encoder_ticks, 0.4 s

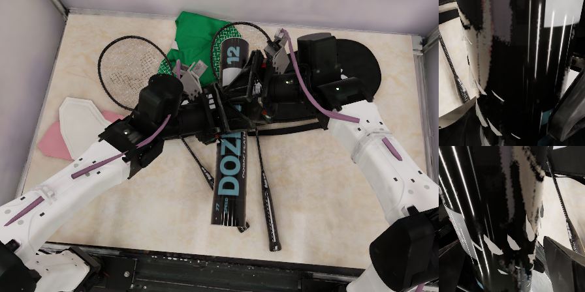R joints 21 115 96 -27 -53 47, 390 5 213, 9 89 -44, -2 -44 -90, 86. L joints -30 95 65 2 31 -64, 345 -18 209, 40 -82 -41, 3 -44 90, 62. Camera 149 3 776, 25 3 -97, 10 -99 -1
2287,3358,3138,1739,1447,2585,86,1711,3131,2786,2072,2401,1319,62

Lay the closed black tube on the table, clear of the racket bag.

2288,3355,3136,1742,1439,2582,46,1712,3130,2785,2076,2394,1317,20
